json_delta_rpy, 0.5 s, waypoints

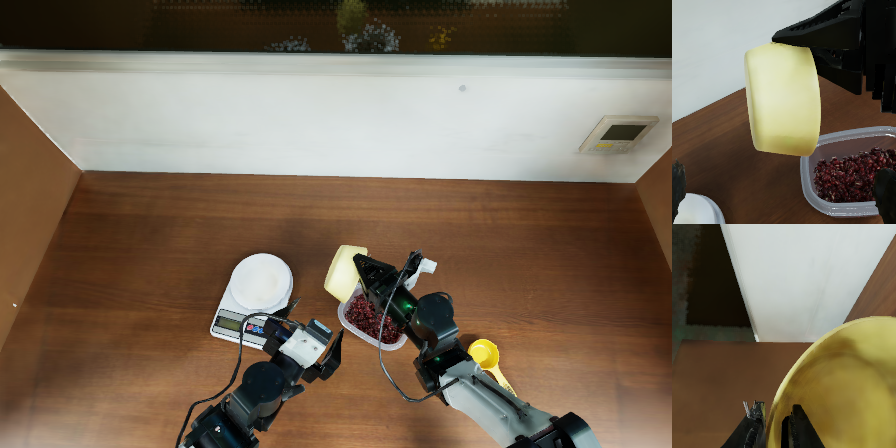R 385 -10 247, 75 66 -2, -3 0 -100, 6. L 273 65 237, 86 -43 -26, -49 -84 -22, 95. Camera 67 19 941, 50 2 -87, 4 -100 0

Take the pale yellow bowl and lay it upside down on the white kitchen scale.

{"right": {"position": {"x": 2.0, "y": 3.8, "z": 10.6}, "rotation": {"roll": 0.8, "pitch": -1.3, "yaw": -0.2}, "grip": 0.00}, "left": {"position": {"x": 2.1, "y": 2.4, "z": -1.1}, "rotation": {"roll": 1.7, "pitch": -1.5, "yaw": 0.9}, "grip": 1.00}}
